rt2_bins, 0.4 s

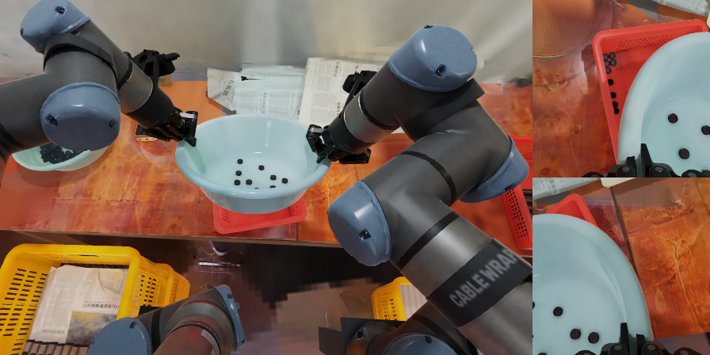R 379 -102 258, 17 24 -96, -27 -92 -28, 8. L 415 193 258, 10 -27 -96, 1 -96 27, 8. Camera 73 -13 761, 45 5 -89, 5 -100 -3

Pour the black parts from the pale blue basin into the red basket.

0 128 128 128 129 127 128 255 128 128 128 128 128 128 255
